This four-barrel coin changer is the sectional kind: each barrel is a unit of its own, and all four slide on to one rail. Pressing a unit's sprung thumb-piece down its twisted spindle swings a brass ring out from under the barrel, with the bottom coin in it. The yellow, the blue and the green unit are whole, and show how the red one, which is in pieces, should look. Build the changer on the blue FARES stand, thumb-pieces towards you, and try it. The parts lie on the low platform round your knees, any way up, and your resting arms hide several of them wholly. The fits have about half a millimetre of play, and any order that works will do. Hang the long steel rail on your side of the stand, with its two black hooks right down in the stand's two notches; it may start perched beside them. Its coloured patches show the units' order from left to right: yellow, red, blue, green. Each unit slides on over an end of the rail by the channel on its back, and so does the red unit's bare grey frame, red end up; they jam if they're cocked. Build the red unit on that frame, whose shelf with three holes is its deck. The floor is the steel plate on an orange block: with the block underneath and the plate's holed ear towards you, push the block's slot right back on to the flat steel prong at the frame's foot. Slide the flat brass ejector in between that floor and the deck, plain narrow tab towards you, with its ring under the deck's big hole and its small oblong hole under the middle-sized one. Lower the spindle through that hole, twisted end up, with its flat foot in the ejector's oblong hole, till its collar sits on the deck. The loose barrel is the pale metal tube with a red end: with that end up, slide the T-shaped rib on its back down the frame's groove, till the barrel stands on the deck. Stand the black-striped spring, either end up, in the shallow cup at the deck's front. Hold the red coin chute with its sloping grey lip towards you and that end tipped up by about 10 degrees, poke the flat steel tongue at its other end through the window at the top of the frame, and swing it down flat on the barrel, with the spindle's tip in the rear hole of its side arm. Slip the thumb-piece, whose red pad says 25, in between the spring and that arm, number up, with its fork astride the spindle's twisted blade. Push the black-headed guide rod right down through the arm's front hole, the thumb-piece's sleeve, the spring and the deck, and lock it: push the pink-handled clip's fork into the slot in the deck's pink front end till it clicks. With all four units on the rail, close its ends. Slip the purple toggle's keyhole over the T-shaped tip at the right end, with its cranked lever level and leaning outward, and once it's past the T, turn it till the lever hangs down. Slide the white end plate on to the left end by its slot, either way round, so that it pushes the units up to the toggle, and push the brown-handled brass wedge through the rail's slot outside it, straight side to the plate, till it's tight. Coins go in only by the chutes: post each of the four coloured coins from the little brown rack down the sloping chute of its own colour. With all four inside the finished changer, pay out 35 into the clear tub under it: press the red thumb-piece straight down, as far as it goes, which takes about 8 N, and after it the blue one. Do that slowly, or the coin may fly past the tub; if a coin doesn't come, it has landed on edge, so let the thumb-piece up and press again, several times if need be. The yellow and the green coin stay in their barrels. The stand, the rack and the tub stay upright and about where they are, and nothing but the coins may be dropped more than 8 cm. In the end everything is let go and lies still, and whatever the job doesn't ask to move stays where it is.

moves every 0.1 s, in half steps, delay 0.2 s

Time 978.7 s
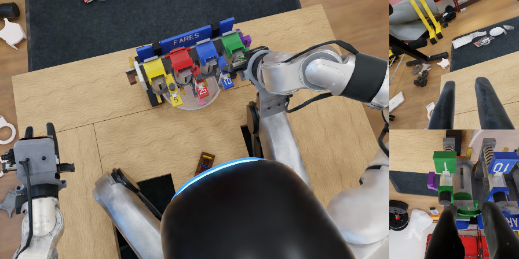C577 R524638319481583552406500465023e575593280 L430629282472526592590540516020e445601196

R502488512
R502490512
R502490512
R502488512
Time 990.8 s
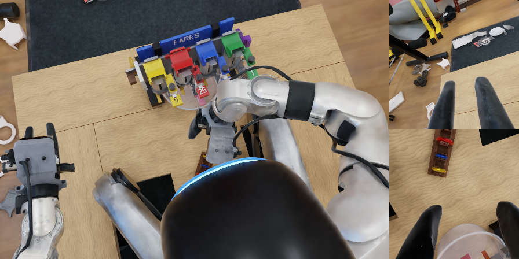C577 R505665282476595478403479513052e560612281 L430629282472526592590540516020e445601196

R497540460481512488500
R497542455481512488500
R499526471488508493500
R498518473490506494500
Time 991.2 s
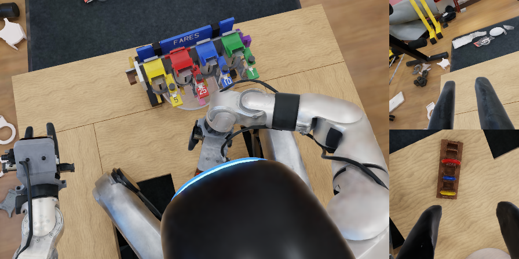C577 R505673276482594471403489523052e557616280 L430629282472526592590540516020e445601196

R497518471490504494500
R496518468490504494500
R496516472491502496500
R497512475493502497500
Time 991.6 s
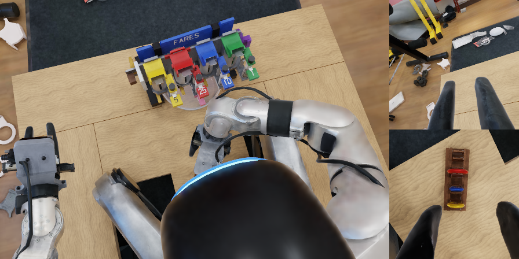C577 R506676274485594468404494527052e556618278 L430629282472526592590540516020e445601196

R495512474493502497500
R495510474493502497500
R495510476493500497500
R496508479494500500500
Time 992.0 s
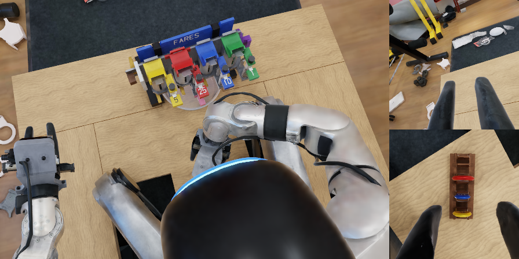C577 R507678272488593466405499530052e554619277 L430629282472526592590540516020e445601196

R493504480
R492502484
R491498485
R491498485
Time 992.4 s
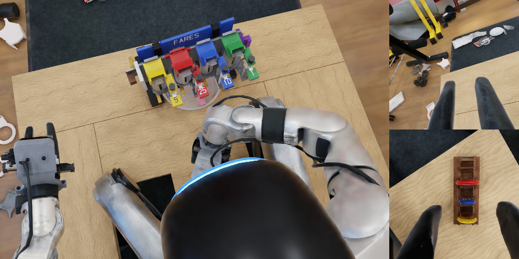C577 R507680271489593465405501531052e554620277 L430629282472526592590540516020e445601196

R491498485497496503500
R491498485
R491498485497496503500
R490496487496496505500
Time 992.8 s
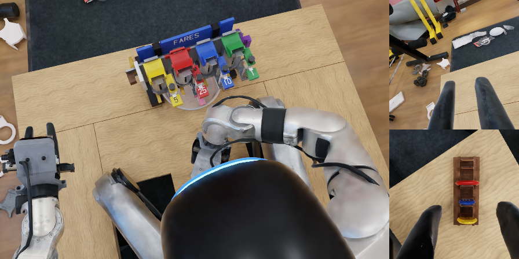C577 R507680271489593465405501532052e554620277 L430629282472526592590540516020e445601196

R490496487496496505500
R491496485496496505500
R490496487
R490494487
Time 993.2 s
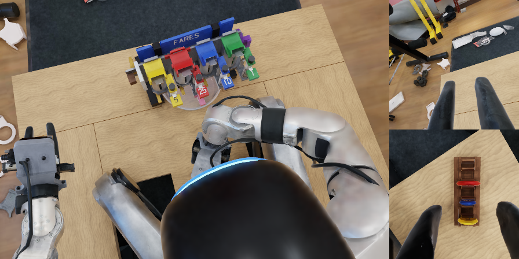C577 R507680270489593464405501531052e554620277 L430629282472526592590540516020e445601196

R490494487
R490496487
R490496487
R490496487
R490496487
R490496487
R492496488
R493496491
R495498496
R497498497
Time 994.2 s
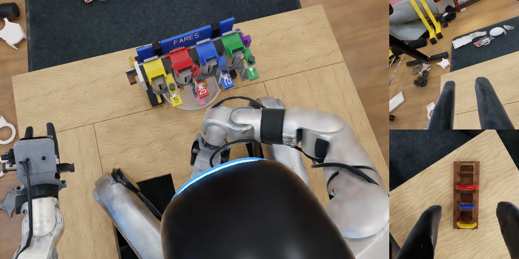C577 R507680269489592463405501530052e554620277 L430629282472526592590540516020e445601196

R497498497
R496498498
hold
R494512489
R492522482
R493528480
R500520489
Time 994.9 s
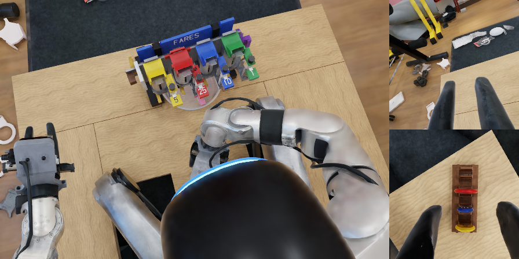C577 R505681266488591461405500530052e553621276 L430629282472526592590540516020e445601196

R500518494
R500518494
R499520491500500500500
R500516494
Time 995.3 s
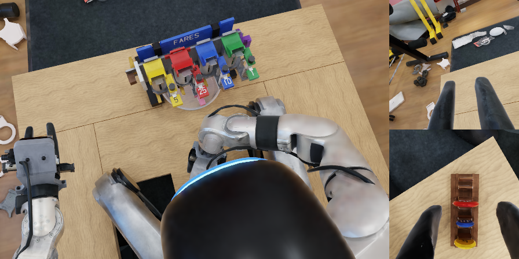C577 R505684265488592462405500531052e552623275 L430629282472526592590540516020e445601196

R500516494
R500516494
R499518491
R502512494
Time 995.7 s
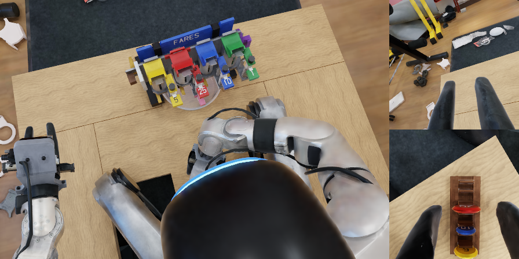C577 R504686264487591461405500531052e551624274 L430629282472526592590540516020e445601196

R502508496
R503504499
R503504499
hold
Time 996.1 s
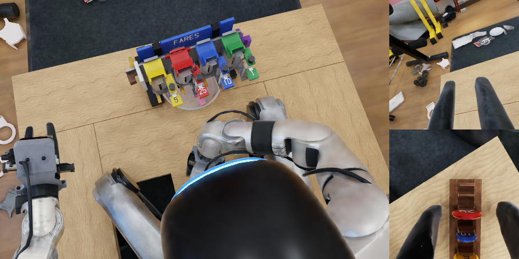C577 R504687264487591461405500531052e550624273 L430629282472526592590540516020e445601196

hold
hold
hold
hold
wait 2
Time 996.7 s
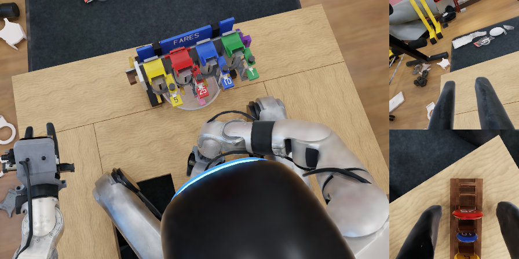C577 R504688264488592462405500530052e550624273 L430629282472526592590540516020e445601196

R500500500500500500460
R500500500500500500460
R500500500500500500462
R500500500500500500473
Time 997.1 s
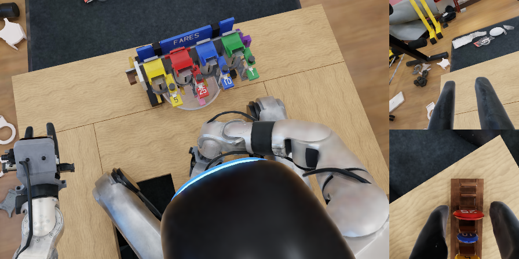C577 R504688264488592462405500530029e550624273 L430629282472526592590540516020e445601196

R500500500500500500473
R500500500500500500473
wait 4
R500492500
R500484500
R498472499
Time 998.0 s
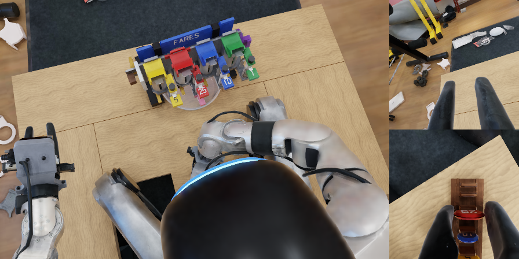C577 R504688264488592462405500530029e550624273 L430629282472526592590540516020e445601196

R497464501
R491440516507496505490
R487420531514492508490
R478416549521486511490
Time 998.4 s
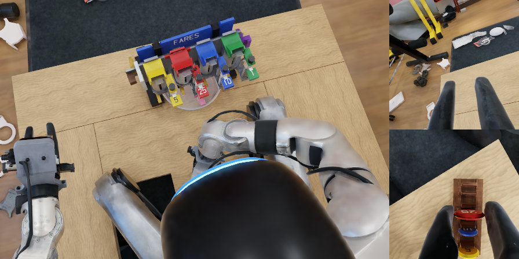C577 R505681265489593465404499528029e552621276 L430629282472526592590540516020e445601196

R474422558527482513490
R473424565531480513490
R477424566533480514490
R477420562535480514490
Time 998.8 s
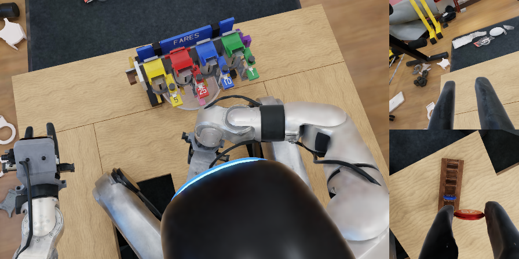C577 R501669274486596476402490518029e553615280 L430629282472526592590540516020e445601196

R478418560536480513490
R477416556536480513490e498438525
R481414553537480511490e501434524
R487420547536482508490
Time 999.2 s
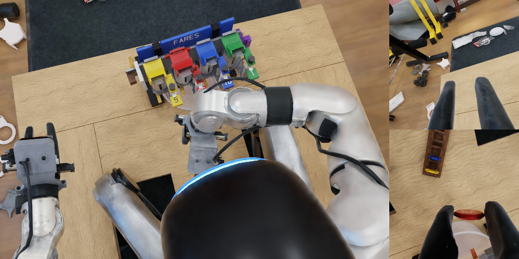C577 R498655285481598496402481502029e553607284 L430629282472526592590540516020e445601196

R489428537534482507490
R493434545537484504490
R491438548540486503490
R494452552542488502490e500456506
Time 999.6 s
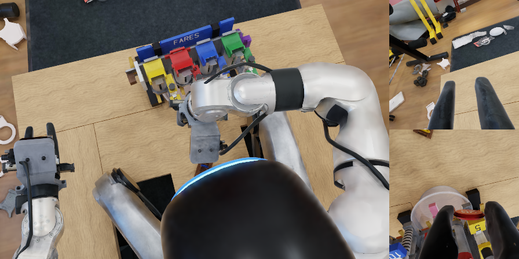C577 R496642293478596516403480484029e553597288 L430629282472526592590540516020e445601196

R499464556542488498490e500460504
R501482539527494498490
R501490535523496496490
R502490538525498497490
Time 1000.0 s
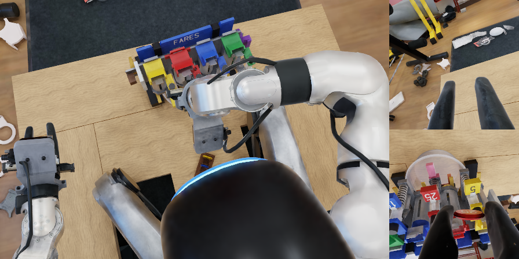C577 R496638299477592533405486472029e553592288 L430629282472526592590540516020e445601196

R502488542528496496490
R501488530520498499490
R499486528518498499490
R498484527517498501490e497482501
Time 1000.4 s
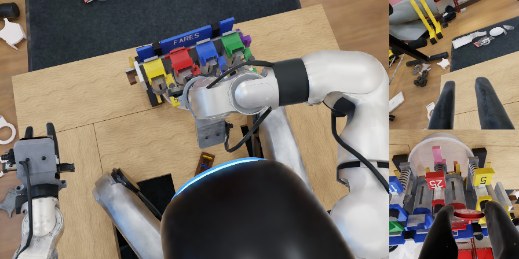C577 R497638303479588542405492469029e552591288 L430629282472526592590540516020e445601196

R499484530518498499490e496480500
R501486529518500499490
R501488529518500499490
R498486525515500500490
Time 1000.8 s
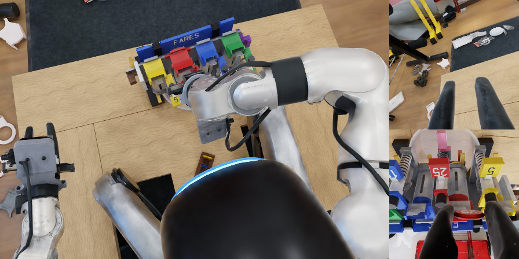C577 R497638306480585548406497465029e552590288 L430629282472526592590540516020e445601196

R498484521510500502490
R497486514507502503490
R495486511505502504490
R495486511505504504490
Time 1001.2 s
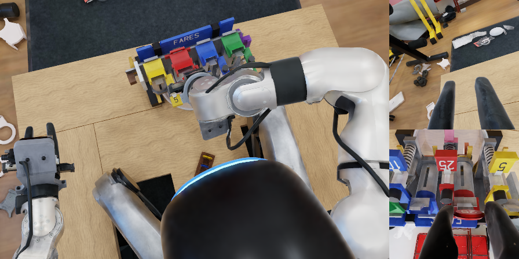C577 R497637308480583552407500464029e551590288 L430629282472526592590540516020e445601196

R495486511
R495486511
R496486509
R496486509
R496486509
R495486511
R495486511
R496488509
R497490507
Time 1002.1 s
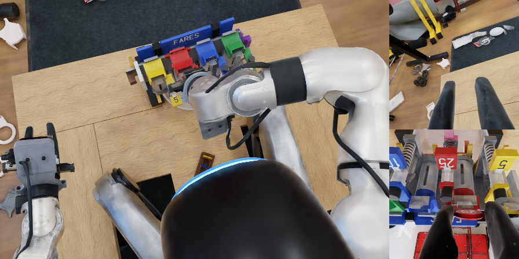C577 R497637308480583553407500464029e551589288 L430629282472526592590540516020e445601196

R497490507
R498492506
R498492506
R498492506
R498492506
R498492506
R498492506
R498492506
R498492506
R498494504
R499496502
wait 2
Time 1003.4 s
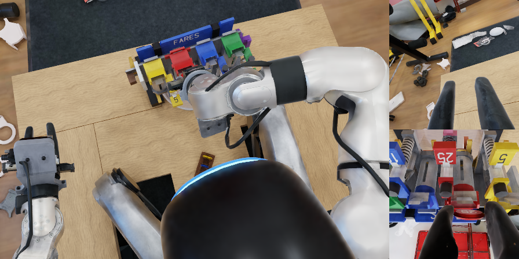C577 R497636309480582553406499465029e551589288 L430629282472526592590540516020e445601196

R500504506498498499490
R498508510494498498490
R500510511493498497490
R499514508493500497490
R498516506491498496490
R498516506491498496490
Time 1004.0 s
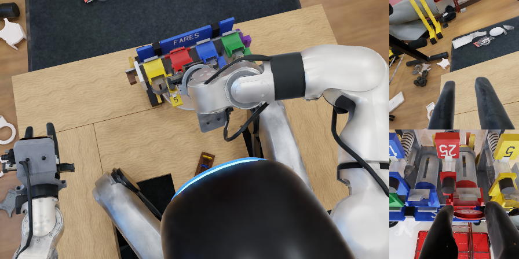C577 R497637312480583552406499465029e551589288 L430629282472526592590540516020e445601196

R501512503493498495490
R501510498
R502508496
R502508494
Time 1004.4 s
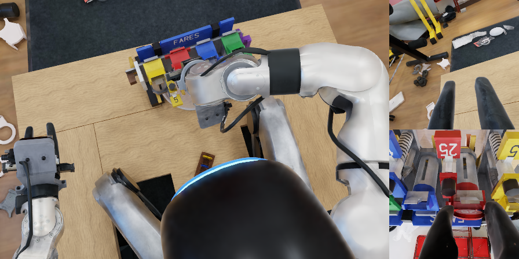C577 R496638313481584550407500464029e550589289 L430629282472526592590540516020e445601196

R502508494
R502508494
R502508494
R502508494
R502506494
R502506494
R502506494
R502506496
R502506496
R502506496
R502506496
R502506496
R502506496
R502506496
R502506496
R502506496
R502506496
R502506494
R500508494
R501508492
R501510492
R501510492
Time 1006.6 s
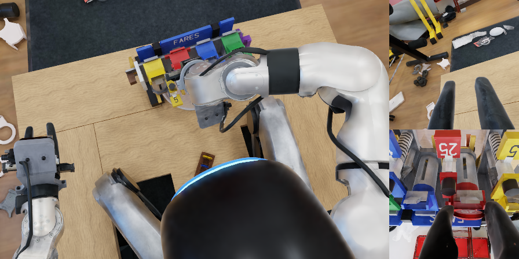C577 R496638313481584550406500465029e550589289 L430629282472526592590540516020e445601196

R502508494
R502508494
R501508492
R500508494
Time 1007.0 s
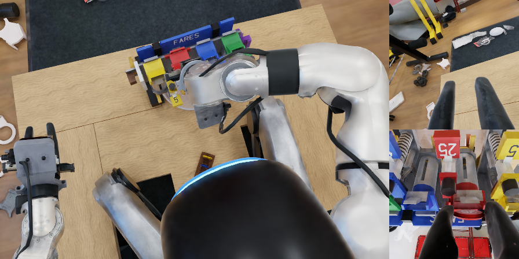C577 R496638313481584550406500465029e549589289 L430629282472526592590540516020e445601196

R502508494
R502508494
R502508494
R500512496
R499514497
R498516499499498497490
R500500500500500500490
R500500500
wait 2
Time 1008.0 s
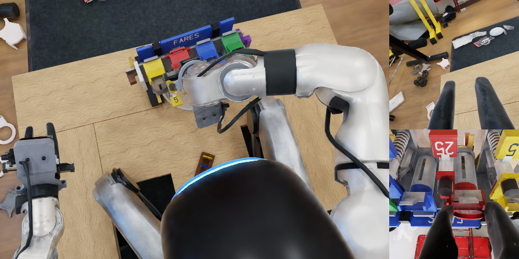C577 R495638313481584551406500465029e549589289 L430629282472526592590540516020e445601196

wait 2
R501500492
R503496488
R504498484
R505500483
R505504487498498499490
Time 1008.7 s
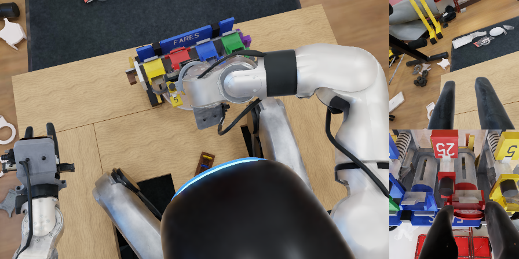C577 R496638311481585550407500464029e549589289 L430629282472526592590540516020e445601196

R503502497500498500490
hold
R504500502
R503500503
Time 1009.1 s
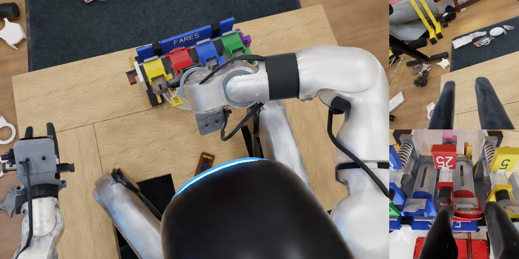C577 R496639310481585549407500464029e550590289 L430629282472526592590540516020e445601196

R503500503
R503500503
R504500502
R504500502
R504500502
hold
R502502505
R501504507498500499490
R501504507
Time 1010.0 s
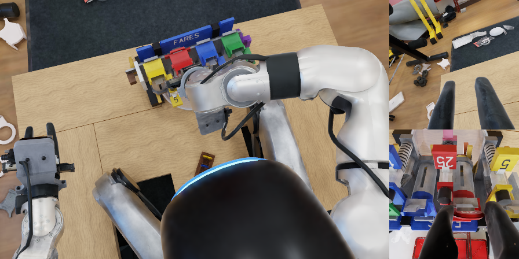C577 R496639310481585549407500464029e550589288 L430629282472526592590540516020e445601196

R502502505
hold
hold
hold
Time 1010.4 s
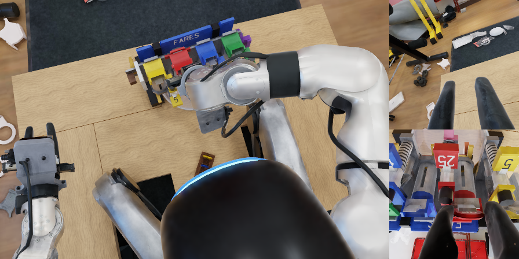C577 R496639311481585548407500463029e550590288 L430629282472526592590540516020e445601196

R500502504
R500502506501502498490
R501502507
R500502506
R498502506
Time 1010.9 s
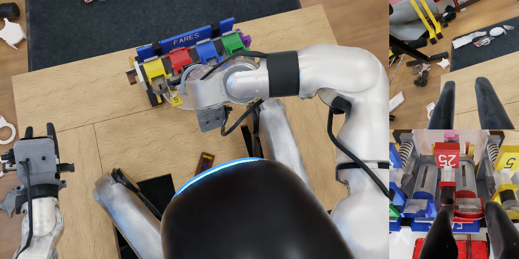C577 R496640312482586548407500464029e550590289 L430629282472526592590540516020e445601196

R497502507500502500490
R495504507
R495504507
R497502503
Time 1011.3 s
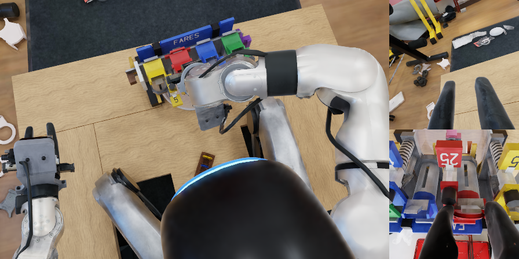C577 R496640313482586548406501465029e549590289 L430629282472526592590540516020e445601196

hold
hold
hold
R496500498
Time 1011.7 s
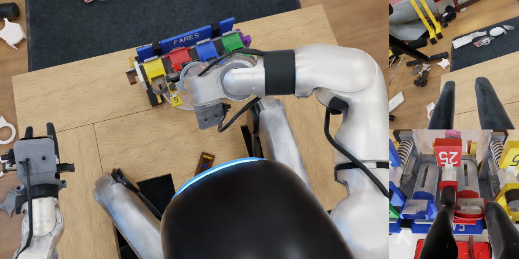C577 R496640313482586548406501465029e549590289 L430629282472526592590540516020e445601196

R494500498
R494500498
R494500498
R494500498
R496500498
R496500498
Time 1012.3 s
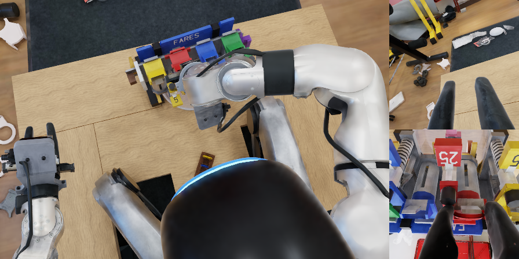C577 R496640313483586549406501465029e549590289 L430629282472526592590540516020e445601196

R496500498
R494500498
R496500498
R498500499
R500500500500502500490
R500500500500502500514
R500500500500502500509
R500500500500500500506
R497496503
R497496503
R498494504
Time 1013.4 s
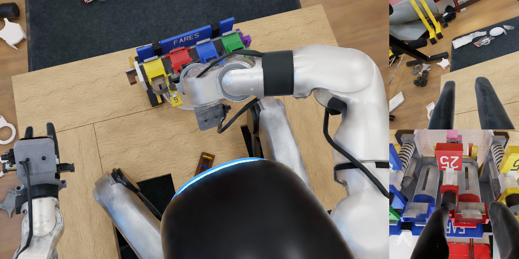C577 R497641312484586548406502465037e549590289 L430629282472526592590540516020e445601196

R498496504
R497496503
R498494504
R498494504
R497494503
R498494504
R498494504
R497494503
R498494504
R498494504
R497494503
R498494504
R498494504
R497494503
R498494504
R498494504
R497494503
R498494504
R498494504
R498494504
R498494504
R498494504
R498494504
R497496501
R497496501
hold
R497496501
R498492499
R500486496
R503474488
R504464480
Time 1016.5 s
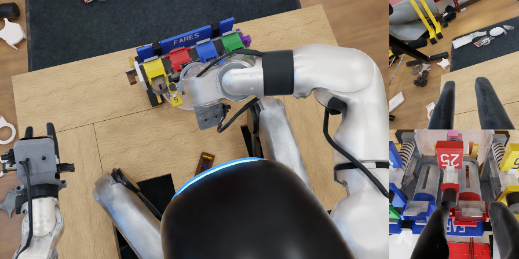C577 R497640313484586548406502465037e549589289 L430629282472526592590540516020e445601196

R494468456494492500507
R482474432488486497507
R483486446490488498500
R480502444486484497500
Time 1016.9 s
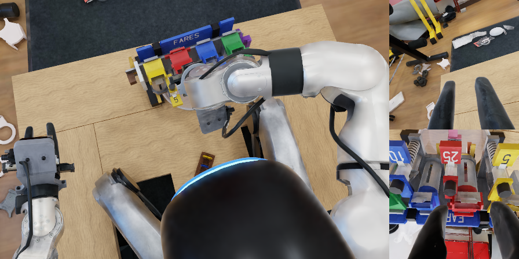C577 R496635305483588545408502461043e549587288 L430629282472526592590540516020e445601196

R474514437485480494500
R470518430483478493500
R479526431477484493500e468496498
R485536431471488492500e471500497
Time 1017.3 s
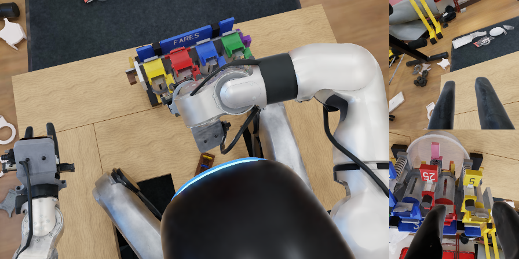C577 R492637295481592535413501451044e545587288 L430629282472526592590540516020e445601196

R493534448475494492500
R503544460473506493500
R509552467467514495500
R512560470463522496500
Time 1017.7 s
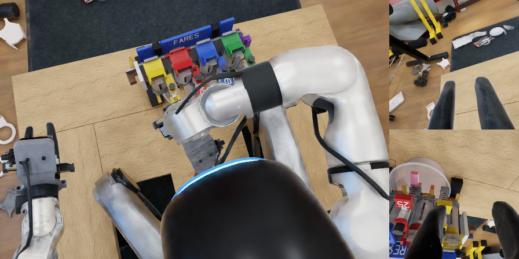C577 R490641286484596522415497448044e542589288 L430629282472526592590540516020e445601196

R514558477464526494500
R516556483466528495500
R519556486467530495500
R521554485469532496500
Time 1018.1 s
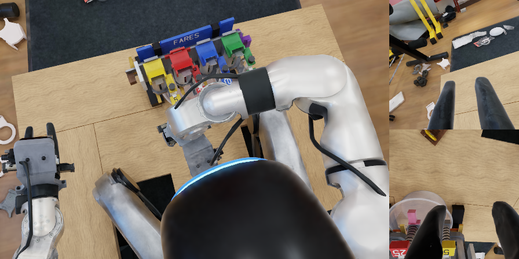C577 R493653282489599500407489465044e543596288 L430629282472526592590540516020e445601196

R521554485470532494500
R522554483472532495500
R524554484472534495500
R527554483473534493500
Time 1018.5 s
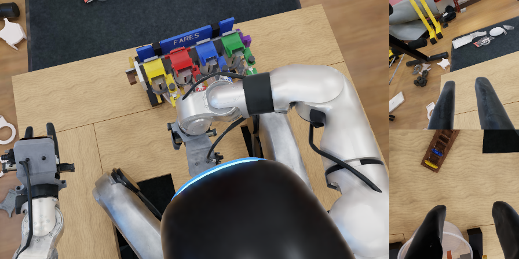C577 R497662280490599487402488485044e545601287 L430629282472526592590540516020e445601196

R527554483473534493500
R527552483475532492500
R525544482479530494500
R520536482483524495500
